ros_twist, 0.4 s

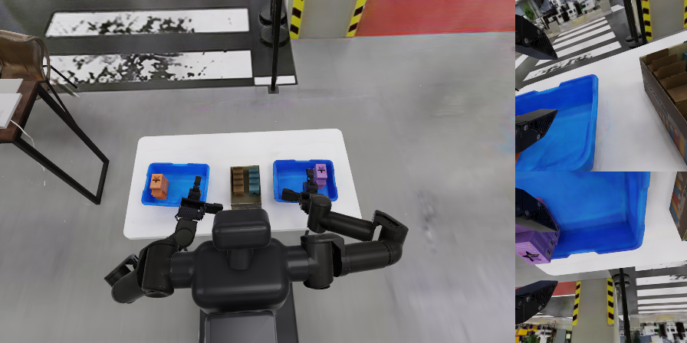R 463 -315 175, 84 -10 -54, 53 -12 84, 69. L 449 208 171, 80 4 -59, -58 30 -76, 69. Camera -140 -38 1397, 46 -3 -89, -5 -100 1

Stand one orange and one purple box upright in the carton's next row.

right_twist: {linear: {x: -0.006, y: -0.034, z: -0.003}, angular: {x: 0.47, y: -0.08, z: -0.29}}
right_gripper: {position: 0.069}
left_twist: {linear: {x: -0.009, y: 0.107, z: -0.003}, angular: {x: -0.58, y: -0.07, z: 0.38}}
left_gripper: {position: 0.069}
